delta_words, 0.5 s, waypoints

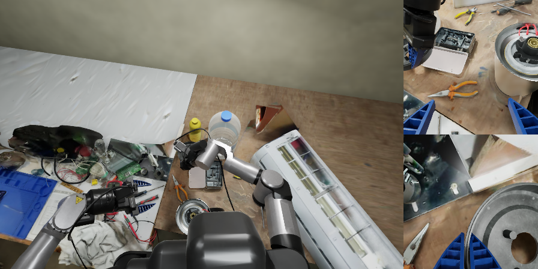R -109 1062 433, -48 84 24, 55 8 83, 5. L -219 893 220, 77 59 26, 31 1 -95, 77. Camera 1150, -1 87 49, 100 1 0

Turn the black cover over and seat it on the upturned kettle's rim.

R left 2 up 139 near 63 tipnear 14 tipleft 29 close 5 L right 4 up 4 away 33 tipaway 3 ccw 3 tipright 8 open 1
